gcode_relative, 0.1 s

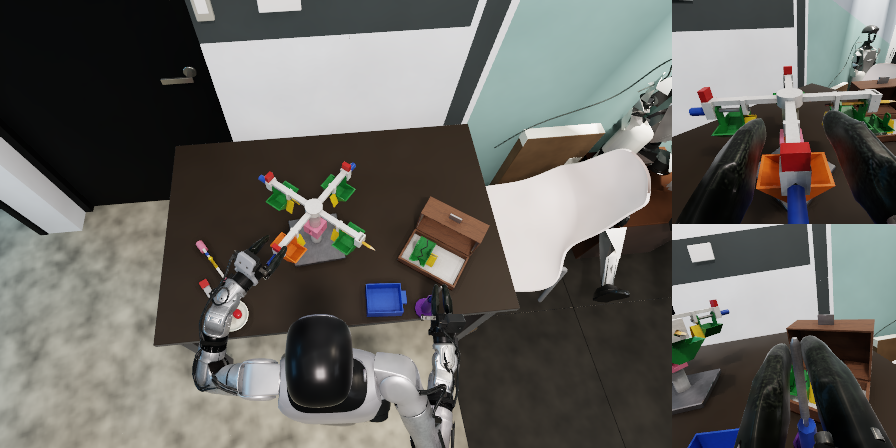R 211 -292 195, 99 -5 15, -5 -100 1, 8. L 321 127 263, 79 -61 -2, -61 -79 0, 42. Camera -102 -7 1198, 45 -2 -89, -4 -100 1

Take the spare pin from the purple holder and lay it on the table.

T1 G91 G1 X1.1 Y2.4 Z6.8 A-0.3 B0.5 C0.2 S0.0
T2 G91 G1 X0.0 Y0.0 Z0.0 A0.0 B0.0 C0.0 S42.2
